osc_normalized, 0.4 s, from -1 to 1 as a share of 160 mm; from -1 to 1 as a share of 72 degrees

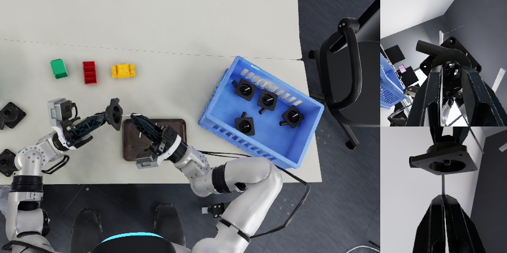R 297 -13 200, 61 75 27, -69 33 64, 2. L 306 56 185, 32 -78 54, -45 38 81, 17. Camera 141 3 860, 20 -19 -96, -6 -98 18

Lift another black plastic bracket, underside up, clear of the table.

[0.000, 0.000, 0.000, -0.002, 0.001, 0.003, 1.00, -0.001, 0.000, -0.004, 0.000, 0.000, 0.000, 1.00]
